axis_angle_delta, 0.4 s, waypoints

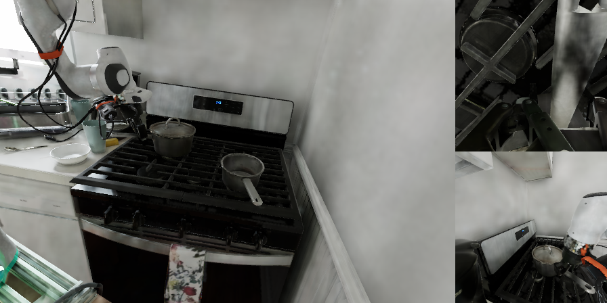R 533 8 102, 23 -14 -96, 51 86 0, 46. Camera -110 -602 473, 85 32 -41, 40 -91 12

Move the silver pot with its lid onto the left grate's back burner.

position: 0.2 0.1 0.0; rotation: -0.01 0.50 0.87 0.3; gripper: 4.2
